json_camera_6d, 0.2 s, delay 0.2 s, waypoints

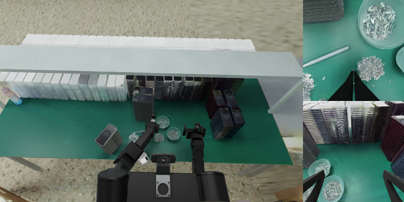R 283 175 1207, 2 -56 83, 100 4 0, 99. L 13 227 1382, 8 32 94, 99 10 -12, 2. Camera 1356, 1 -57 -82
{"right": {"position": [0.283, 0.175, 1.207], "rotation": [0.035, -0.830, -0.556, 0.999, 0.042, 0.001], "gripper": 0.099}, "left": {"position": [0.013, 0.227, 1.382], "rotation": [0.137, -0.941, 0.308, 0.987, 0.104, -0.122], "gripper": 0.002}}

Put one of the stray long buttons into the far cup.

{"right": {"position": [0.283, 0.175, 1.207], "rotation": [0.035, -0.830, -0.556, 0.999, 0.042, 0.001], "gripper": 0.099}, "left": {"position": [0.084, 0.162, 1.435], "rotation": [0.439, -0.891, 0.118, 0.876, 0.396, -0.276], "gripper": 0.000}}
